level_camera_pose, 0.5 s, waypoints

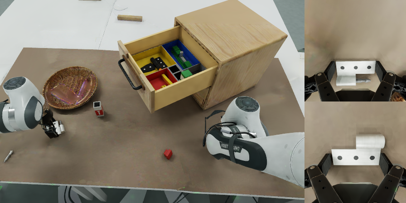R 293 859 359, 1 100 1, -27 2 -96, 82. L -459 859 444, 0 100 1, -41 -1 91, 82. Camera 862, 0 82 57, 100 0 0
R573715340501600501473502404082 L385715361500600501459499591082

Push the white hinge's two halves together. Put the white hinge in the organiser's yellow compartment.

R573715340501600501473502404065 L385715361500600501458499591065
